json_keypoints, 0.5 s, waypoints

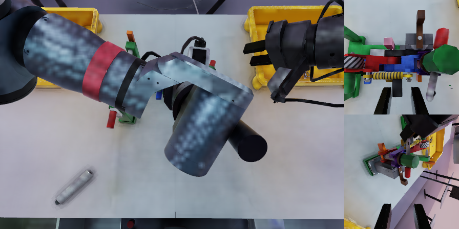R 398 -174 231, 28 69 -67, 24 62 74, 29. L 334 -39 163, 53 1 -85, -8 -100 -6, 24. Camera 143 3 602, 29 0 -96, 1 -100 0
{"right": {"points": [364.6, -256.4, 310.6, 392.2, -188.7, 212.3, 403.9, -158.4, 248.7]}, "left": {"points": [270.3, -39.9, 264.7, 331.9, -61.0, 161.5, 335.4, -16.8, 164.1]}}

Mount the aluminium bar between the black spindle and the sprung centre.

{"right": {"points": [364.8, -256.5, 310.8, 392.3, -188.8, 212.5, 404.0, -158.2, 249.0]}, "left": {"points": [260.7, -41.0, 310.7, 322.1, -61.8, 207.3, 325.6, -18.2, 209.9]}}
